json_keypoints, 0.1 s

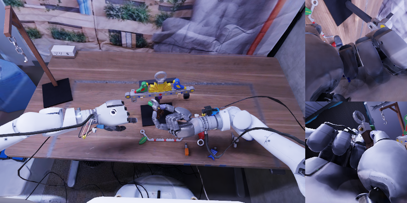R 411 16 296, 39 77 51, 83 -53 17, 14, tips -45 -153 236, -44 -176 237, -19 -135 143, 4 -133 146, 21 -137 140. L 411 132 176, 48 -12 -87, 48 -80 37, 32, tips -81 145 216, -81 187 217, -35 141 113, -14 141 110, 7 145 107. Camera 30 10 881, 58 4 -81, 6 -100 0
{"right": {"points": [364.3, -76.2, 234.5, 396.6, 25.2, 292.6, 425.1, 6.8, 298.6], "thumb": [-45.5, -152.9, 236.1], "index": [-44.3, -175.5, 237.0], "middle": [-18.8, -135.2, 143.3], "ring": [4.3, -132.6, 146.1], "little": [21.2, -136.8, 139.7]}, "left": {"points": [353.2, 146.4, 280.4, 423.6, 111.5, 185.9, 398.6, 153.2, 166.4], "thumb": [-81.3, 145.2, 216.5], "index": [-81.0, 186.6, 217.0], "middle": [-35.0, 141.5, 113.4], "ring": [-13.6, 141.3, 109.6], "little": [7.1, 145.1, 107.3]}}

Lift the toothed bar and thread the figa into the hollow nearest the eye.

{"right": {"points": [364.5, -76.2, 234.7, 402.7, 21.3, 294.1, 419.3, 10.7, 297.5], "thumb": [-45.6, -152.7, 236.2], "middle": [-18.8, -135.1, 143.4], "ring": [4.3, -132.6, 146.2]}, "left": {"points": [335.6, 144.7, 253.8, 413.5, 104.9, 166.8, 393.3, 153.6, 145.1], "thumb": [-81.8, 144.3, 216.7], "index": [-81.4, 187.5, 217.2], "ring": [-13.6, 141.3, 109.5], "little": [7.1, 145.2, 107.1]}}
